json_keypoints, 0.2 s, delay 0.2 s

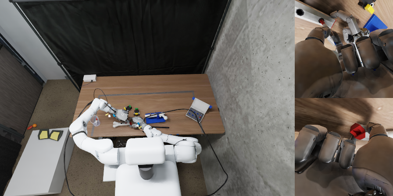R 413 157 14, 1 58 -81, -100 1 0, 26, tips -61 -146 232, -59 -181 233, -30 -144 134, -9 -147 131, 10 -154 123. L 412 188 77, 21 -12 -97, -12 -99 10, 4, tips -55 161 218, -55 175 221, -30 153 127, -9 155 123, 10 161 115. Camera -190 -2 1392, 54 -2 -84, -5 -100 -1
{"right": {"points": [412.4, 87.7, 111.8, 436.2, 157.2, 14.1, 390.2, 157.6, 14.1], "thumb": [-61.3, -145.6, 231.6], "index": [-58.9, -181.2, 232.7], "middle": [-29.8, -144.2, 134.0], "ring": [-9.2, -147.1, 130.7], "little": [9.9, -153.6, 122.5]}, "left": {"points": [387.0, 202.5, 193.4, 410.5, 175.6, 78.2, 413.3, 199.5, 75.7], "thumb": [-54.6, 160.8, 218.2], "index": [-55.4, 174.7, 220.8], "middle": [-29.9, 153.2, 127.3], "ring": [-9.0, 154.6, 123.4], "little": [10.3, 160.6, 115.2]}}

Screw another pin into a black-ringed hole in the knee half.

{"right": {"points": [410.9, 89.5, 111.6, 421.0, 159.5, 14.1, 401.0, 159.5, 14.1], "index": [-58.8, -181.1, 232.7]}, "left": {"points": [385.2, 205.2, 191.6, 408.1, 180.6, 75.9, 411.1, 200.3, 74.1], "thumb": [-55.1, 160.0, 218.7], "index": [-55.3, 174.4, 220.7]}}
